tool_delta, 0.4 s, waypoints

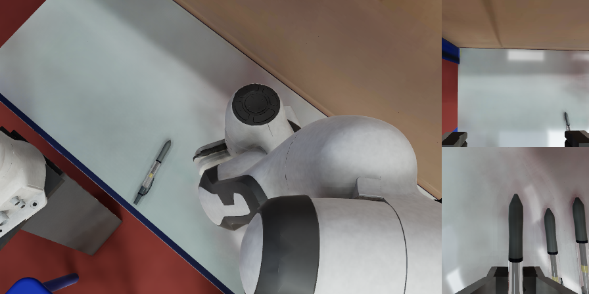R 51 1018 271, 0 100 -1, 94 0 33, 11. L -204 751 505, 1 100 1, 78 0 -62, 78. Camera 1063, 0 96 27, 100 0 0

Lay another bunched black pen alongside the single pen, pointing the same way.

R499509506500501488494
